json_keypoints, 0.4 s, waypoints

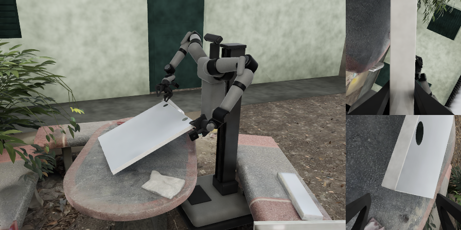R 257 -205 227, 41 62 -67, 69 27 67, 80. L 252 303 229, 35 -91 -24, 41 -9 91, 22. Camera 854 1707 839, -31 -89 -34, -94 33 0
{"right": {"points": [207.1, -278.8, 307.1, 222.1, -217.9, 193.2, 291.3, -191.3, 260.6]}, "left": {"points": [210.6, 411.7, 258.4, 260.9, 301.2, 248.4, 243.8, 304.8, 210.4]}}

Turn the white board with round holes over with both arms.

{"right": {"points": [206.8, -279.4, 306.5, 221.2, -218.4, 192.4, 291.1, -191.5, 260.5]}, "left": {"points": [214.4, 410.1, 260.9, 261.3, 300.6, 243.8, 253.5, 301.9, 225.4]}}
